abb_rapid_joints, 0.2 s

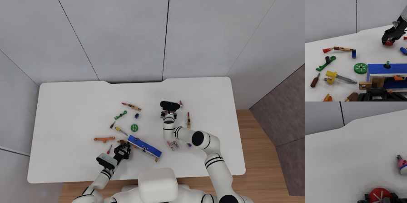R joints 82 114 -4 40 62 -40 -77, 476 -87 19, 49 -10 -87, -20 -98 -1, 43. L joints 21 -102 -48 -79 3 -17 162, 285 160 39, 75 -43 -50, -49 -87 1, 24. Camera 68 22 1350, 34 -1 -94, -3 -100 0
T_ROB_R: MoveAbsJ [81.5,114.0,-3.8,40.4,62.3,-39.8,-77.1], vmax, fine, tool0;
T_ROB_R: g_MoveTo 43.2;
T_ROB_L: MoveAbsJ [20.5,-102.4,-47.8,-79.2,3.1,-16.9,161.5], vmax, fine, tool0;
T_ROB_L: g_MoveTo 23.8;

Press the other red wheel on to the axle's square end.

T_ROB_R: MoveAbsJ [81.6,114.3,-3.7,40.2,62.4,-40.0,-77.1], vmax, fine, tool0;
T_ROB_R: g_MoveTo 27.0;
T_ROB_L: g_MoveTo 6.6;
